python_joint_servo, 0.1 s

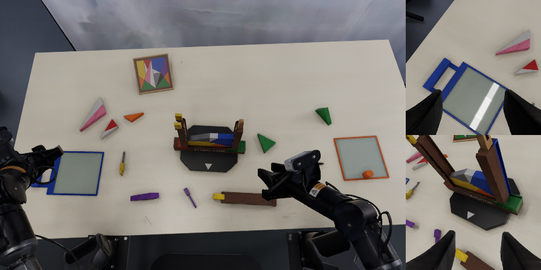R joints 17 41 -28 34 41 -17, 180 -156 224, 56 54 -63, 40 -84 -36, 38. L joints 34 53 -52 -1 57 1, 212 408 279, 55 33 -77, 49 -87 -2, 52. Camera 7 6 907, 37 0 -93, -3 -100 -1
right.servo_j([0.294, 0.708, -0.492, 0.600, 0.707, -0.298])
right.gripper.move(0.038)
left.servo_j([0.585, 0.916, -0.903, -0.018, 0.993, 0.010])
left.gripper.move(0.052)

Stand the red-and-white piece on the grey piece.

right.gripper.move(0.039)
left.servo_j([0.593, 0.906, -0.892, -0.003, 1.005, -0.001])
left.gripper.move(0.053)
